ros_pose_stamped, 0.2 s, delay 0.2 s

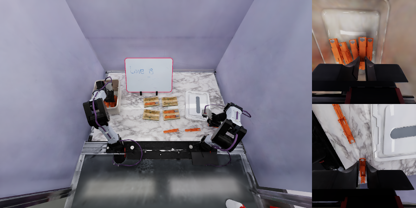R 158 -373 71, 11 42 -90, 97 -26 0, 22. L 388 411 49, 49 -3 -87, 7 -100 7, 18. Camera -169 40 957, 49 0 -87, -1 -100 0
right_pose: {position: {x: 0.1580, y: -0.3733, z: 0.0707}, orientation: {x: -0.773, y: -0.594, z: -0.173, w: 0.136}}
right_gripper: {position: 0.0218}
left_pose: {position: {x: 0.3876, y: 0.4106, z: 0.0486}, orientation: {x: 0.967, y: 0.041, z: 0.250, w: 0.025}}
left_gripper: {position: 0.0180}

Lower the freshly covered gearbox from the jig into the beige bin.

right_pose: {position: {x: 0.1866, y: -0.3181, z: 0.0944}, orientation: {x: -0.817, y: -0.479, z: -0.202, w: 0.249}}
right_gripper: {position: 0.0000}
left_pose: {position: {x: 0.3881, y: 0.4122, z: 0.0642}, orientation: {x: 0.967, y: 0.041, z: 0.250, w: 0.025}}
left_gripper: {position: 0.0305}
